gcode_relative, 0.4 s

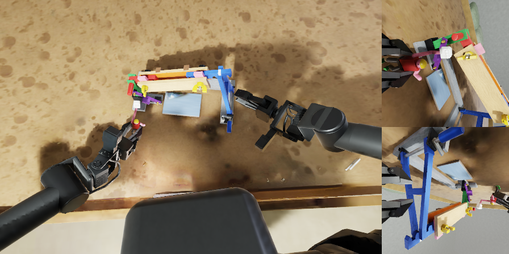R 459 -208 148, 67 70 -25, 6 28 96, 29. L 413 169 74, 76 -44 -48, -54 -83 -11, 28. Camera 146 -2 848, 30 -4 -95, -11 -99 0

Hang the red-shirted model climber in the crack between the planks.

T1 G91 G1 X0.0 Y0.0 Z0.0 A0.0 B0.0 C0.0 S29.8
T2 G91 G1 X-2.4 Y-55.6 Z0.0 A-5.6 B-4.2 C-4.0 S13.4
